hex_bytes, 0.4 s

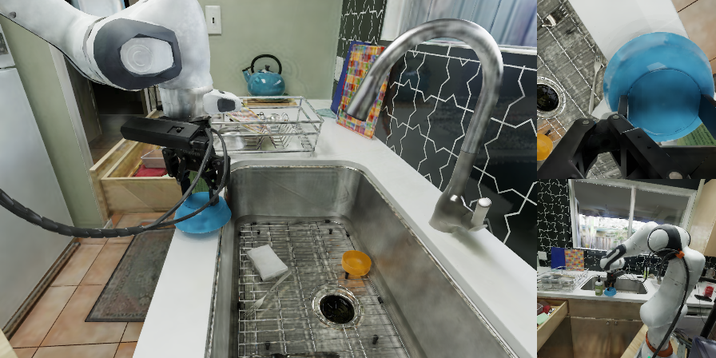R -130 306 502, 3 100 -1, -90 3 44, 65. Camera 369, 1 46 89, 100 -2 0

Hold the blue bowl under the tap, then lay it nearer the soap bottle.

7C783A86180480E7FFB70
